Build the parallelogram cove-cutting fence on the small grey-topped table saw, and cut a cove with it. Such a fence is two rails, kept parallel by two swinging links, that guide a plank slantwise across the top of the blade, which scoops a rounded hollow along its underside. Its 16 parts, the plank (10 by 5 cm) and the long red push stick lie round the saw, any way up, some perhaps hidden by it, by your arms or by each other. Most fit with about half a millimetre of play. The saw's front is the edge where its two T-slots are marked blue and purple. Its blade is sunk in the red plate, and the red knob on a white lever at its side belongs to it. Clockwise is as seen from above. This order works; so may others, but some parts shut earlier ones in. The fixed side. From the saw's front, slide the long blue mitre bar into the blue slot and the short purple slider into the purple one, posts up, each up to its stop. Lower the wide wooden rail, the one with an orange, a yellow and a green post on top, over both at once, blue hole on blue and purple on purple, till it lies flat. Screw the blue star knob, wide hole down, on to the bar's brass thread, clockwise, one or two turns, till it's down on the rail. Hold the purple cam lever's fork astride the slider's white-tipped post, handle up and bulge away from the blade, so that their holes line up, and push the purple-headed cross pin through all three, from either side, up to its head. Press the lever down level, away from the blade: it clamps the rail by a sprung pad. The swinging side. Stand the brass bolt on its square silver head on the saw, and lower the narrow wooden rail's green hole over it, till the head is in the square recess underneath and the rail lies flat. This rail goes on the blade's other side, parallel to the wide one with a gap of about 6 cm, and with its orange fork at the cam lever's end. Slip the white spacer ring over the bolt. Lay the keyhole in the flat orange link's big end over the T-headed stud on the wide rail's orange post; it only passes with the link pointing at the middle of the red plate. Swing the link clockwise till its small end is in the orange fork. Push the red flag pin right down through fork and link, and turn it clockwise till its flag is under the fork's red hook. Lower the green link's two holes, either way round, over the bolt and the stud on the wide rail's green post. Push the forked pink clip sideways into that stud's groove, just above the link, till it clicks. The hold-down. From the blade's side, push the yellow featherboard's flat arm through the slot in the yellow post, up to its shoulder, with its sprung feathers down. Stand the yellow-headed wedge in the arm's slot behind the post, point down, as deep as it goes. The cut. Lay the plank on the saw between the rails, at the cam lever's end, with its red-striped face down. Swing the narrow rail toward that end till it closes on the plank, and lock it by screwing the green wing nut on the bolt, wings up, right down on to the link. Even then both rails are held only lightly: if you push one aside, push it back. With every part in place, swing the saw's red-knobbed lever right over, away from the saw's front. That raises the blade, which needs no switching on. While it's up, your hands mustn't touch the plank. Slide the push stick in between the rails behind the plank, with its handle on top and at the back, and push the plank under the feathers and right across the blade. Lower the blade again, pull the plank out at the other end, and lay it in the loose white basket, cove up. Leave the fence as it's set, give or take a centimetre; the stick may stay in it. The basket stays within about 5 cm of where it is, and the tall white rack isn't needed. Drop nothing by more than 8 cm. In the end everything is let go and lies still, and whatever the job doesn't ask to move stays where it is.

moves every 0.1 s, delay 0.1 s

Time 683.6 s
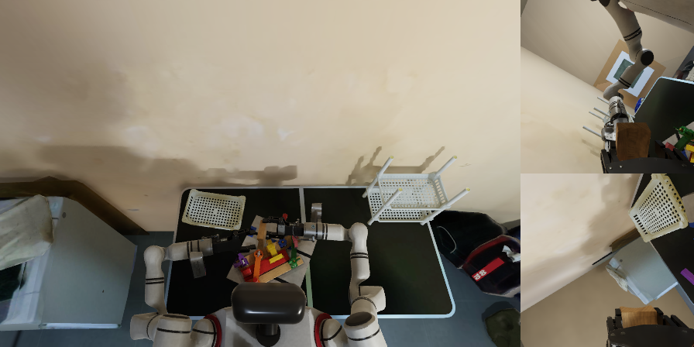C559 R504761345401509511503586450052e585756285 L497753331598509520502587450061e418757264

L510501501
L506501501
L505500501
L507500501
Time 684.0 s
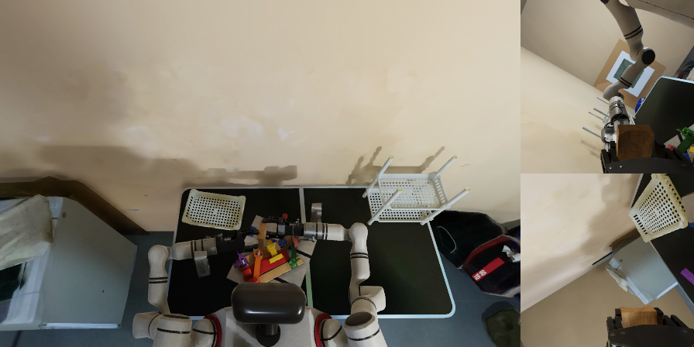C559 R504761345401509511503586450052e585756285 L500753331598509520502587450061e420758264

L508500501
L507501501
L505501501
L502500500500500500460
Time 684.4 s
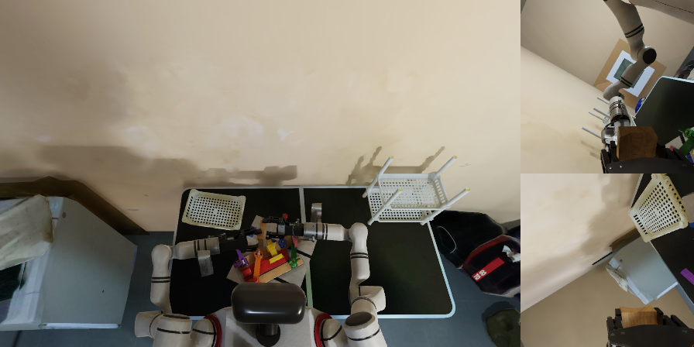C559 R504761345401509511503586450052e585756285 L502753332598509520502587450061e421758265

L501499500500500500460
L500500500500500500460
L500500500500500500460
L500500500500500500460
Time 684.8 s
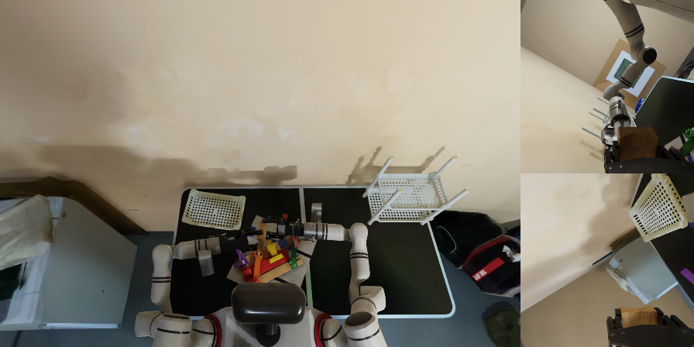C559 R504761345401509511503586450052e585756285 L503753332598509520502587450052e421758265

hold
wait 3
R500500501500500500514
R500500501500500500511
R500500500500500500510
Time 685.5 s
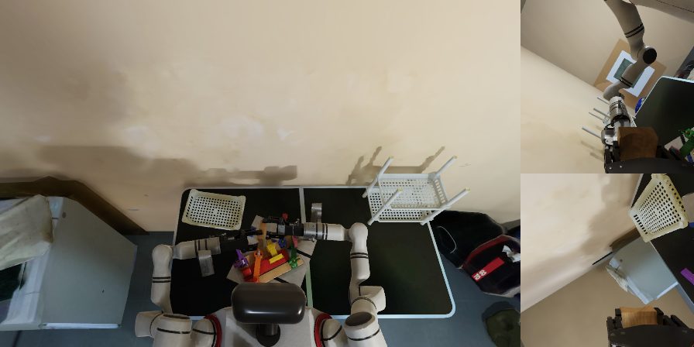C559 R504761345401509511503586450056e585756285 L503753332598509520502587450052e421758265

hold
hold
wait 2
R507500499
R514500498
